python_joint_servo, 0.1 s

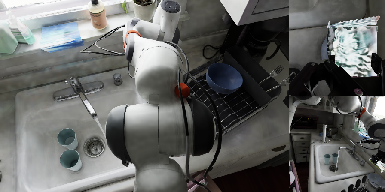R joints -21 22 -15 -100 19 129 70, 583 -366 171, 20 5 -98, 90 -42 16, 60. Camera 53 27 993, 41 -27 -87, -55 -83 0
arm.servo_j([-0.372, 0.391, -0.263, -1.744, 0.324, 2.248, 1.214])
arm.gripper.move(0.060)

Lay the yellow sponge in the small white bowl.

arm.servo_j([-0.448, 0.527, -0.224, -1.702, 0.417, 2.335, 1.023])
arm.gripper.move(0.019)
